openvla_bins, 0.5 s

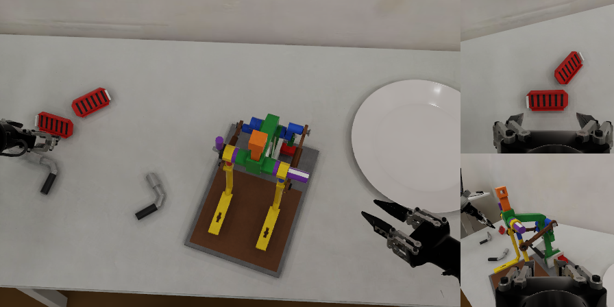R 238 94 918, -67 -42 61, 73 -54 43, 34. L -396 -45 1149, 17 -10 98, 95 29 -13, 89. Camera 1092, 0 -42 -91

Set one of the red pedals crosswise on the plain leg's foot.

128 128 128 128 128 128 100 131 121 140 131 130 128 255
